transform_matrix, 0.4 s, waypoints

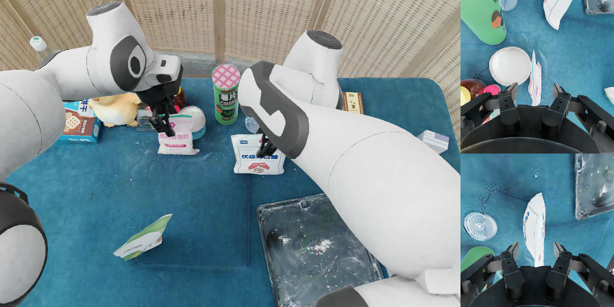R 575 -51 124, -23 24 -94, -97 -6 23, 60. L 611 192 119, -24 -27 -93, -96 -6 26, 60. Camera 248 -1 872, 36 3 -93, 10 -100 0
right matrix: -0.002 -0.972 -0.233 0.575 -0.969 -0.055 0.240 -0.051 -0.246 0.227 -0.942 0.124; gripper: 0.060
left matrix: 0.125 -0.963 -0.239 0.611 -0.960 -0.057 -0.274 0.192 0.251 0.263 -0.932 0.119; gripper: 0.060

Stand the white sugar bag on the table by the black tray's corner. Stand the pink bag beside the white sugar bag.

right matrix: 0.005 -0.972 -0.235 0.575 -0.969 -0.063 0.239 -0.051 -0.247 0.227 -0.942 0.122; gripper: 0.007
left matrix: 0.125 -0.964 -0.236 0.611 -0.959 -0.057 -0.276 0.191 0.253 0.261 -0.932 0.117; gripper: 0.007
